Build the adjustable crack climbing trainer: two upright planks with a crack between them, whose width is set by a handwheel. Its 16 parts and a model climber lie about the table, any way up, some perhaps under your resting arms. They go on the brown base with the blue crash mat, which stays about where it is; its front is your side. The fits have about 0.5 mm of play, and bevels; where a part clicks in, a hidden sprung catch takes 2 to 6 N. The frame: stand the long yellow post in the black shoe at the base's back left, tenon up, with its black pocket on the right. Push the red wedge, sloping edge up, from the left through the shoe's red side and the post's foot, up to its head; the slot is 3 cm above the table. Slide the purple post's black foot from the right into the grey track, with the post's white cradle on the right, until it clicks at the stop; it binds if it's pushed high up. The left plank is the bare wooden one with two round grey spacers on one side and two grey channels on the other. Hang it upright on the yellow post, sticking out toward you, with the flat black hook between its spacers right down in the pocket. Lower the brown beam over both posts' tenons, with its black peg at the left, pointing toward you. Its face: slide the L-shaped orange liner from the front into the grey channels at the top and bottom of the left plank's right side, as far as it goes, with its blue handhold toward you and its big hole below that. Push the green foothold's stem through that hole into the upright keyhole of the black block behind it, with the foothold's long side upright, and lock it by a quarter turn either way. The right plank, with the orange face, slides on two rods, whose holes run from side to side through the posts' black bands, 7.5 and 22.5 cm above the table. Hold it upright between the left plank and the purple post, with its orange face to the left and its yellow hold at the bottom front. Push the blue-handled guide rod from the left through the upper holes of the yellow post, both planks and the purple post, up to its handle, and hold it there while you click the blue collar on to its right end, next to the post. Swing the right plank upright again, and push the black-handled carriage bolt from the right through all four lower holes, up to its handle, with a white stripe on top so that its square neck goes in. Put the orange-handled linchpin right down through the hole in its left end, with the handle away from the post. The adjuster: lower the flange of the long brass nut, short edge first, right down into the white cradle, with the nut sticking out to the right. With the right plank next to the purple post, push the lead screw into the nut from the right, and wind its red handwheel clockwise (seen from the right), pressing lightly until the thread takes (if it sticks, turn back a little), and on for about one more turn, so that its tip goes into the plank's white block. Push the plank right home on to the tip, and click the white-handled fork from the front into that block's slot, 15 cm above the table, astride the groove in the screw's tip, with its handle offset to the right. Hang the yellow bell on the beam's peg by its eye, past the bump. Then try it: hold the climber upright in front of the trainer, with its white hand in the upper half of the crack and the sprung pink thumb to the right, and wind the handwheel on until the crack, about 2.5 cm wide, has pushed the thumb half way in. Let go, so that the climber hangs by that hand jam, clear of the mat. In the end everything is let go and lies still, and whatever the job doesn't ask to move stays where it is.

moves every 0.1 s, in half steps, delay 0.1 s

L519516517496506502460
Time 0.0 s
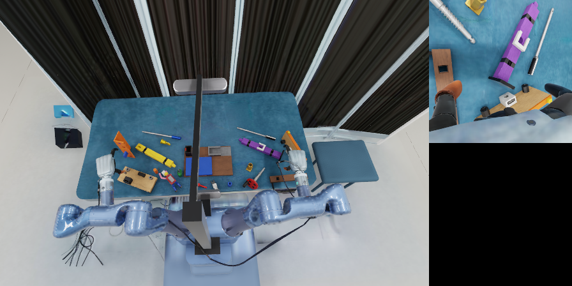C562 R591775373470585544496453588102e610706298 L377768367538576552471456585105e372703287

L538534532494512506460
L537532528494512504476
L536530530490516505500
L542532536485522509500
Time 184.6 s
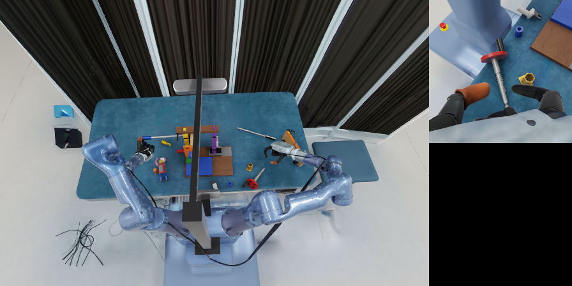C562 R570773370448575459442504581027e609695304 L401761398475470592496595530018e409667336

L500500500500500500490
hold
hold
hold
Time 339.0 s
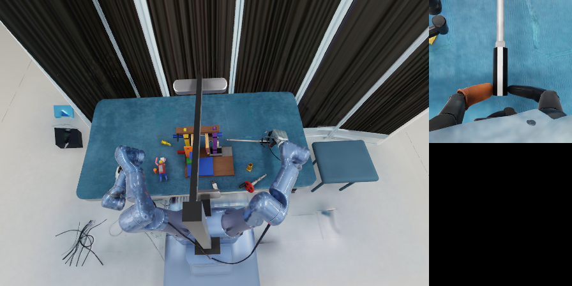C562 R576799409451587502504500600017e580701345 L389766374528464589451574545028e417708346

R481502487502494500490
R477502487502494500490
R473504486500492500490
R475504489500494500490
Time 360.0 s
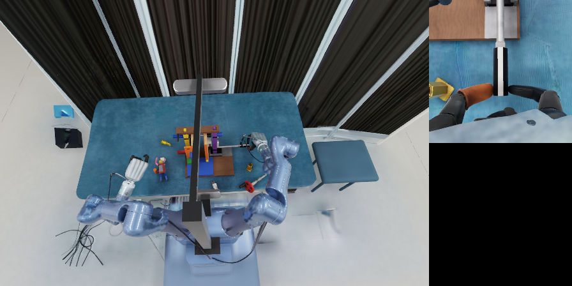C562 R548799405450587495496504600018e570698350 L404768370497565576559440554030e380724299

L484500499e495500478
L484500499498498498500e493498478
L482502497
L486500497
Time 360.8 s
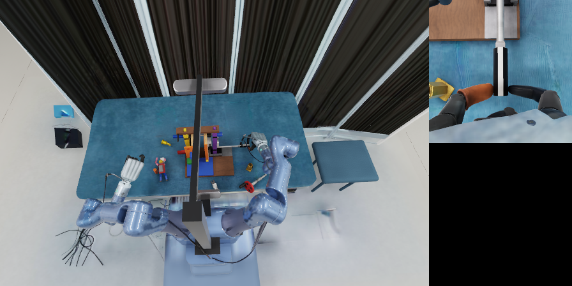C562 R548800405451587495496504600018e569698351 L400768369497565576558440555030e379724296

R496500500
R492500500
R488500501
R482500501
R482500501
R480500501
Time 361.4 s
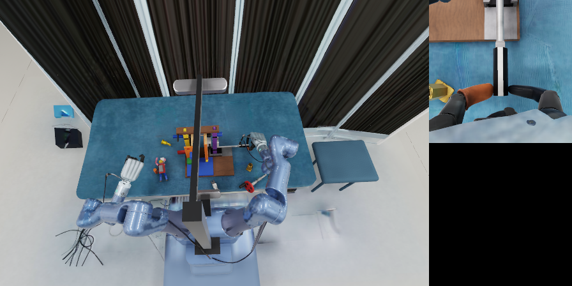C562 R546800405451587495497504600018e568698351 L400768369497565576558440555030e379724296

R480500501
R478500501
R478500499
R478500499
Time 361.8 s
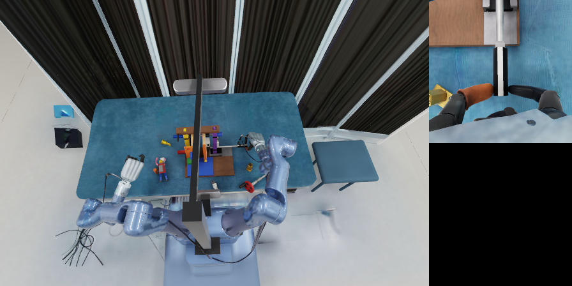C562 R544800405451587495497504600018e567698351 L400768369497565576558440555030e379724296

R478500501
R480500501
R480498499
R480498499
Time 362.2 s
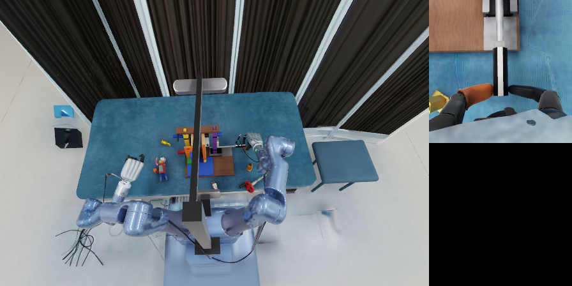C562 R541800404451587495497504600018e565698352 L400768369497565576558440555030e379724296

R478500501
R478500499
R478498499
R480498499
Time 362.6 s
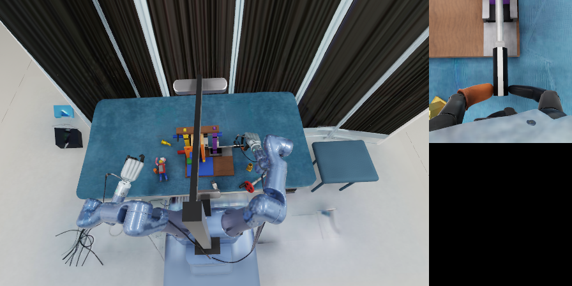C562 R538800404451587495497504600018e564698352 L400768369497565576558440555030e379724296

R480500499
R482500499
R482500499
R482500499
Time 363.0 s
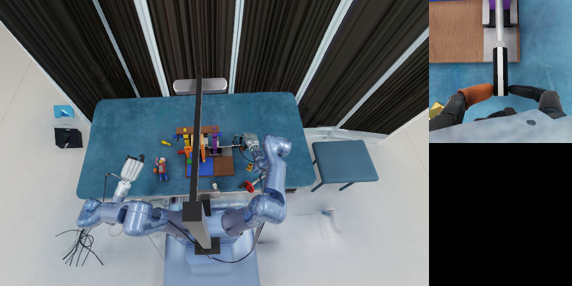C562 R536800404451587495497504600018e562699353 L400768369497565576558440555030e379724296

R480500499
R480500499
R482500499
R482498499
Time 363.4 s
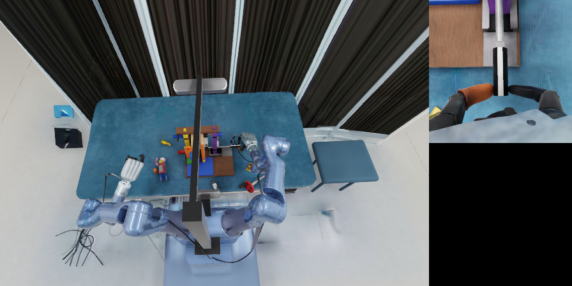C562 R534800404451587495497504600018e561699353 L400768369497565576558440555030e379724296

R482498499
R482500499
R482500499
R480500499
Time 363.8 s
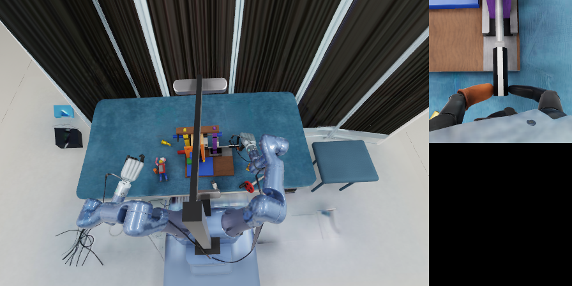C562 R532800404451587495497504600018e560699353 L400768369497565576558440555030e379724296

R478498499
R476498499
R478498499
R478498499
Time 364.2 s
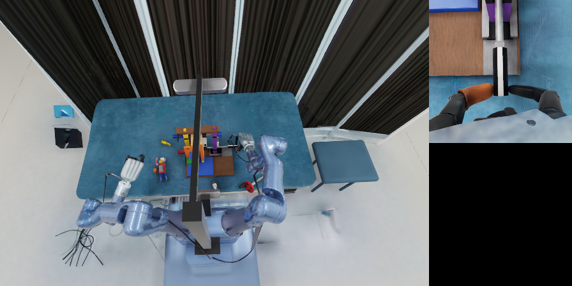C562 R529800404451587495497504600018e558699354 L400768369497565576558440555030e379724296

R478500499
R478500499
R478498499
R478498501
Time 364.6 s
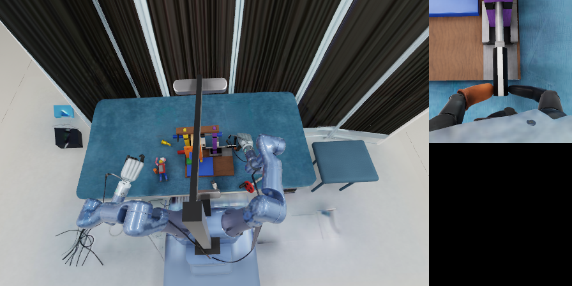C562 R528800404451587495497504600018e557699354 L400768369497565576558440555030e379724296

R500500500500500500490
R500500500
hold
hold
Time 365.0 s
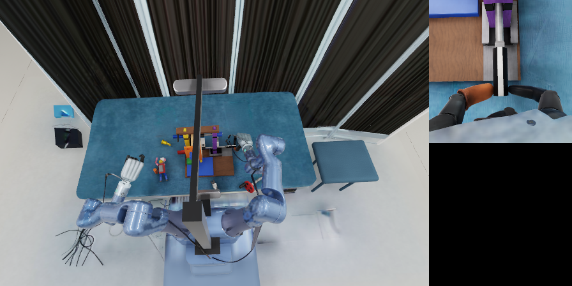C562 R527800404451587495497504600018e557699354 L400768369497565576558440555030e379724296

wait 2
R498498498496500500490
R494498498
R490500499
R488500499
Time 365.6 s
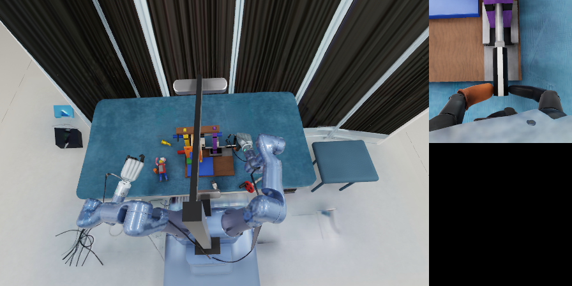C562 R527800404452587494498506600018e556698354 L400768369497565576558440555030e379724296

R486500499
R484500499
R482498499
R500500500500500500490
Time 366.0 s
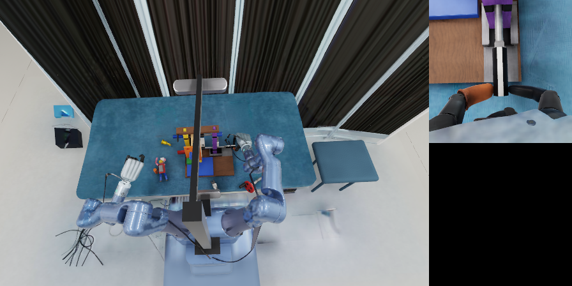C562 R527800404453588494498506600018e556698354 L400768369497565576558440555030e379724296

hold
hold
hold
hold
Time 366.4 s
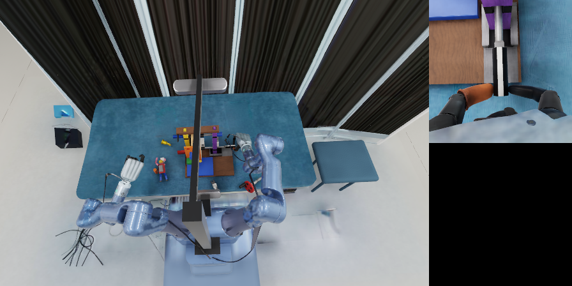C562 R526800404452588494498506600018e556698354 L400768369497565576558440555030e379724296

R500500500500500500516
R500500500500500500516
R500500500500500500512
hold
hold
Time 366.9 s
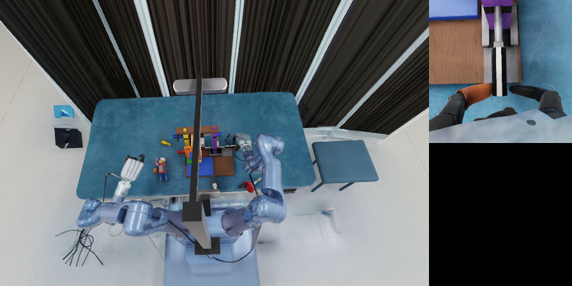C562 R526800404452588494498505600022e556698354 L400768369497565576558440555031e379724296

hold
R498500500500498504500
R494498500500494506500
hold
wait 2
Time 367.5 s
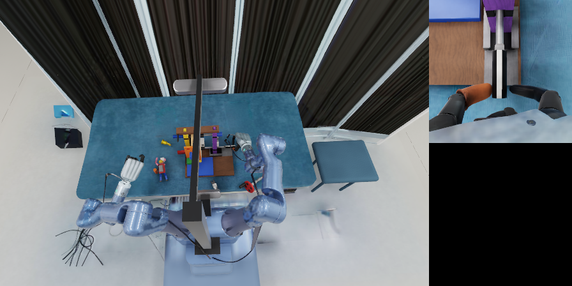C562 R526800404450587493495505600022e557698354 L400768369497565576558440555031e379724296

hold
R500502498
R502504498
R500504498500500500475
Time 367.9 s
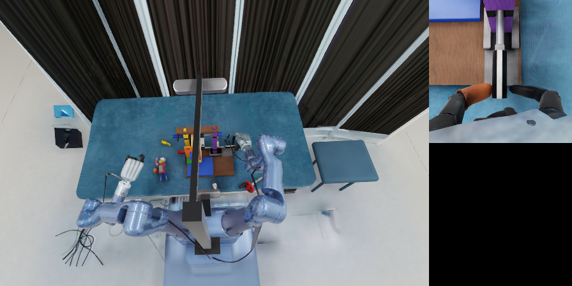C562 R526800404450586493495505600022e558699354 L400768369497565576558440555031e379724296

R500504498500500500475
R500502498500500500487
R498502498500500500487
R498502498500500500487
hold
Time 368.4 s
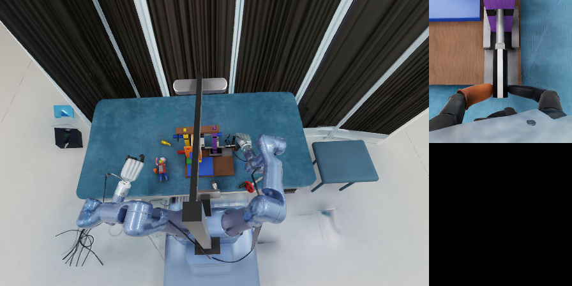C562 R526800404450586493495505600018e558699354 L400768369497565576558440555031e379724296

hold
R496502498
R494502498
R492502498
R488502497
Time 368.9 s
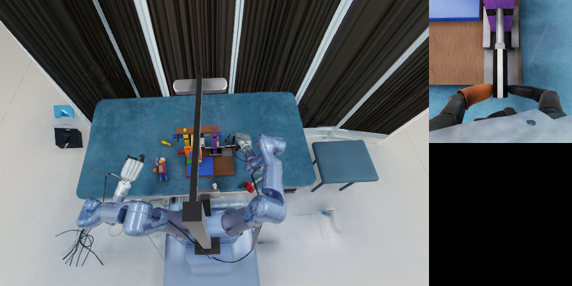C562 R526800404450587494496505600018e557699354 L400768369497565576558440555031e379724296

R486500497
R500500500500500500490
hold
hold
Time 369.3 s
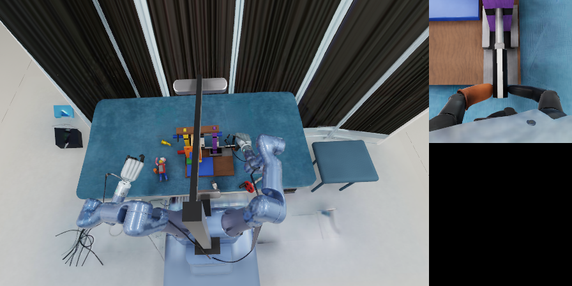C562 R526800404451587494496505600018e557699354 L400768369497565576558440555031e379724296

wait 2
R496498500
R492496500
R490496499
R488494499
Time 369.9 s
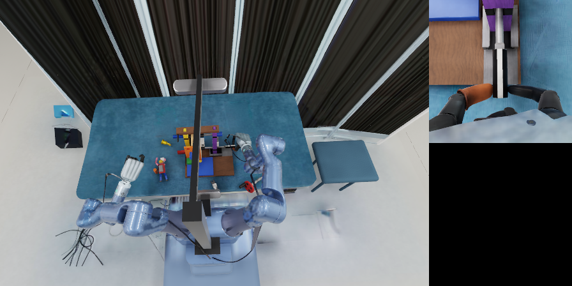C562 R526800404451587494497505600018e557699354 L400768369497565576558440555031e379724296

R488494499
R490496499
R494496502
R496496502
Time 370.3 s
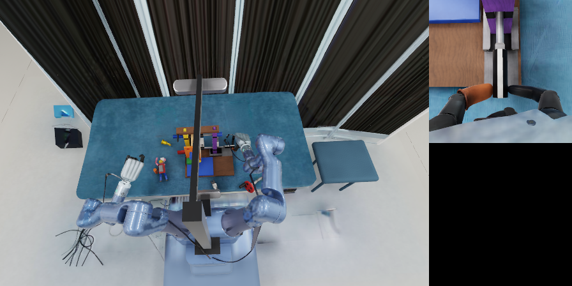C562 R525800404451587494496505600018e556699354 L400768369497565576558440555031e379724296

R496496502
R496498500
R496498502
hold
R496500500
R496502498
R492502498
R490502497
R488502497
R488502497
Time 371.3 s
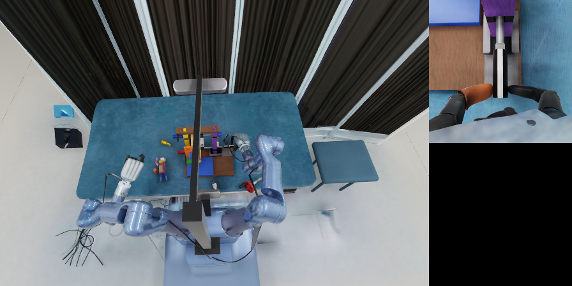C562 R523800403451587494496505600018e556699354 L400768369497565576558440555031e379724296

R488502497
R490502497
R490502497
R490502497
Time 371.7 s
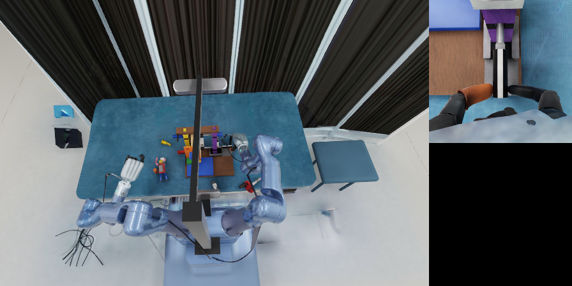C562 R521800403451587494496505600018e554699354 L400768369497565576558440555031e379724296

R488502497
R488502499
R490502499
R492502500
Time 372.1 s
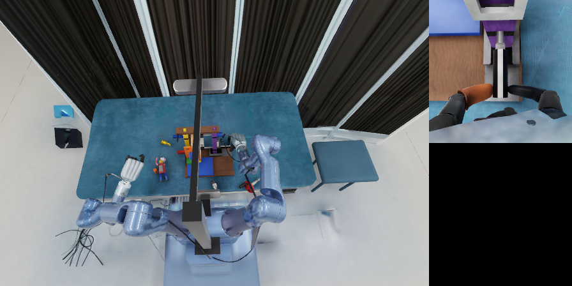C562 R518800403451587494496505600018e552700355 L400768369497565576558440555031e379724296

R492502500
R490502499
R490502499
R492502500
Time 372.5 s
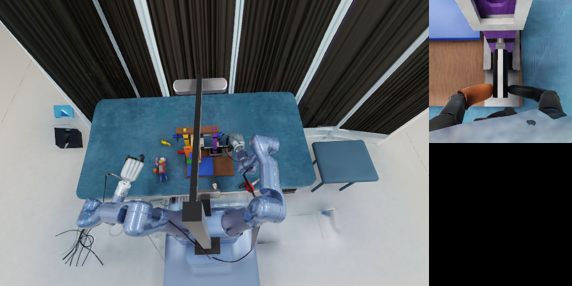C562 R516800403451587494496505600018e551700355 L400768369497565576558440555031e379724296

hold
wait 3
R502502498
R500502498
R496502498
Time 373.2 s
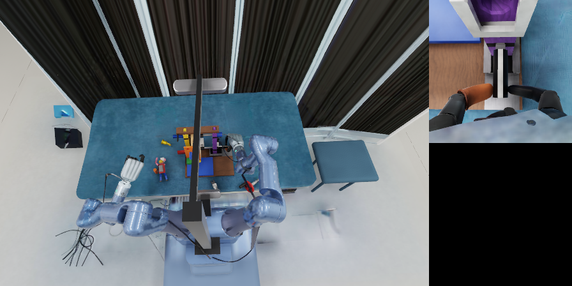C562 R515800403451587494496505600018e550700355 L400768369497565576558440555031e379724296

R492502498
R490502497
R490502497
R488502497
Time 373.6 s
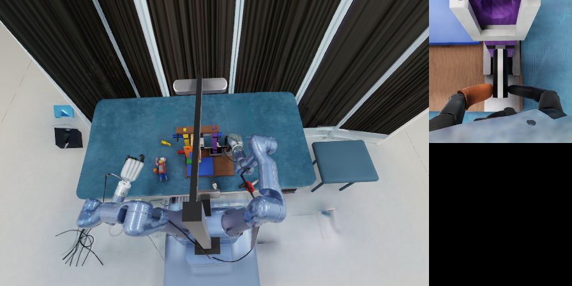C562 R513800403451587494496505600018e549700355 L400768369497565576558440555031e379724296

R488502497
R492500498
R500500500
hold
